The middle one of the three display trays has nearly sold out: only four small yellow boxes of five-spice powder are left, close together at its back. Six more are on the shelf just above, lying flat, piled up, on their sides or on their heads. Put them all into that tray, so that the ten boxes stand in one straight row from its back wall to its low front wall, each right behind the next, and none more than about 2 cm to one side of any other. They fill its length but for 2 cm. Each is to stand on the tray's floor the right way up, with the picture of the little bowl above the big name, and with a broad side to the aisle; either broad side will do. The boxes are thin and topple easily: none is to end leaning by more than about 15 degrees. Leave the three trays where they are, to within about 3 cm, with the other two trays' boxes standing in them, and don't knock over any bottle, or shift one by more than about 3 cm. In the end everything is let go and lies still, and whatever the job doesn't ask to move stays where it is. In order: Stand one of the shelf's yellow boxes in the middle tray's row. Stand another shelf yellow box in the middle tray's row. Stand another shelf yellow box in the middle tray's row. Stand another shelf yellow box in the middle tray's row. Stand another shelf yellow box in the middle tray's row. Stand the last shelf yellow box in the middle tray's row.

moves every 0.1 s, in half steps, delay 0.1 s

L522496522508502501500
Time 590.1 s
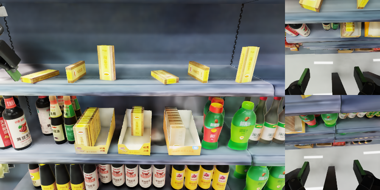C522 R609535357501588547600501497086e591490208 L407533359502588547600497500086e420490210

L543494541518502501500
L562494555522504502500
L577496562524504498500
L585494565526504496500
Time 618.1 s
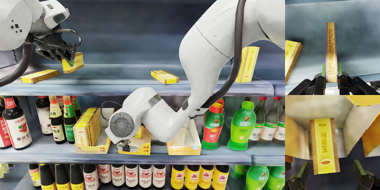C522 R488601424504548588401491509086e563493324 L431530407507570571600498492018e416466250

R521420411498520522500 L515492491487518487490
R517418413489518515500 L517494491487518485490
R513414413481518511500 L517496491487518485490
R512426429483512507500 L517494491489516487490
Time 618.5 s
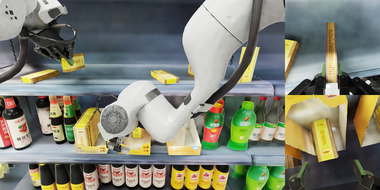C522 R486594412506553585404480519086e565485317 L432530406514574566599493487018e412466250

R509428431480508504500 L519494491489518485490
R510432429476504504500 L521494490489520483490
R506430424471504506500 L521496490489522481490
R511438439480502504500 L519494489491520485490
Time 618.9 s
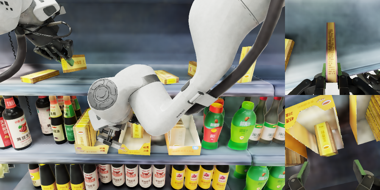C522 R483585402507564577406479526086e567479309 L432530405521576562598487483018e408466251

R507430442479502506500 L521494488493520483490
R502426444477500508500 L523494486493522481490
R497418442475500512500 L525496486494524477490
R501428456481500509500 L523494488496522480490
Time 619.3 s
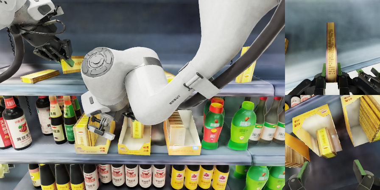C522 R479577394504574567407478529086e570474303 L433531404529577557595480477018e404466252

R501422468483500511500 L525494486496522480490
R496418476481498515500 L529492484496524478490
R489408481479498518500 L532492480496526474490
R495418490485498513500 L529490484498522478490
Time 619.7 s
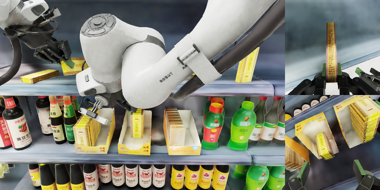C522 R476567389497581558409475532086e573471297 L434532403539576553592472471018e400467252

R494414496485498515500 L531490482500522476490
R492412497483498517500 L536490479500524474490
R490402501478498520500 L538490475500526472490
R496416504485498515500 L534490479502522476490
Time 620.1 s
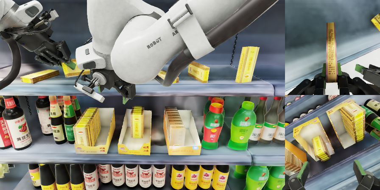C522 R473556388489587549411470534086e575469293 L436533400549573548587464465018e396468253

R502414504485498515500 L538486475504522474490
R508414501483496517500 L545486469504524472490
R510404499479496518500 L551488464504526468490
R514418497485498513500 L543488467504522472490
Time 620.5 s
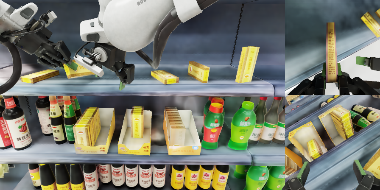C522 R470544390478589540414463535086e577468291 L440533398559568543580456459018e392470253

R523414494485496513500 L549484462506522470490
R527414486483494515500 L556480454508522469490
R533404485479494518500 L564476447509524467490
R533420487485496515500 L556478454508520471490
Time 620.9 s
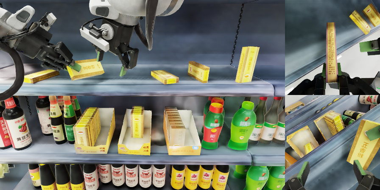C522 R471532392468589531417458537086e578467288 L445533393569561539572449453018e387472252

R544422481485494515500 L560474451508522469490
R552424472485492517500 L566470445511522467490
R563418469482492521500 L573468438511524463490
R556430472487494517500 L562470447509520467490
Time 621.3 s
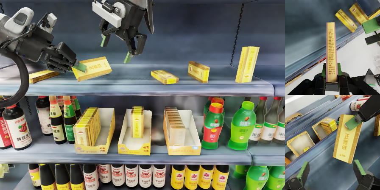C522 R476521391458588522421452538086e580466284 L452532387577553534563443446018e381475250

R565438463488494519500 L563468445511520467490
R570446451488492521500 L567464441511520465490
R580450446488492523500 L573464436513522463490
R576460450492494519500 L563466445511520467490
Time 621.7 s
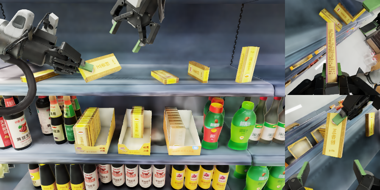C522 R483512389447584514426446539086e582465278 L460530379585543529551438440018e375479249

R570470447495494518500 L556468450510516469490
R561480445497496518500 L547470458510514471490
R554486446497496516500 L543472463510512473490
R550488450497496514500 L538474471508510475490
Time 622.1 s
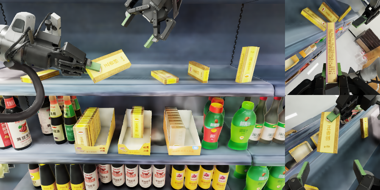C522 R491508385439578510430440539086e584464270 L468528372591533523540436435018e369484248

R544488453497496512500 L534476477508508477490
R535486457497498512500 L527476482508506479490
R531486460497498510500 L525478486508504481490
R527486460499498510500 L523480490505504482490
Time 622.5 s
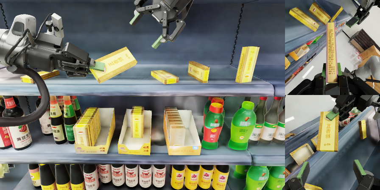C522 R496508382435575508433437539086e585464266 L472527368594527520533435432018e365486249

R525486462499496510500 L521480490505504482490
R525486462499496510500 L521482492505504482490
R521488464497498508500 L519482493505502484490
R517488467498498506500 L514484497505500486490e483512511
